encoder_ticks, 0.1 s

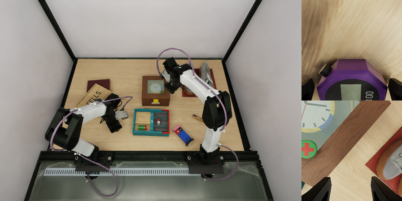R joints 27 107 93 -59 10 -18, 386 -141 152, 33 -3 -94, 65 -72 25, 47. L joints -23 87 40 -42 2 36, 201 215 19, 1 -3 -100, -86 -51 0, 89. Camera -179 -1 961, 50 -1 -86, 0 -100 1
2353,3270,3102,1374,2156,1841,47,1791,3034,2505,1566,2067,2453,89

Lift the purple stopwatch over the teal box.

2353,3270,3102,1374,2156,1841,48,1791,3034,2504,1568,2067,2451,90
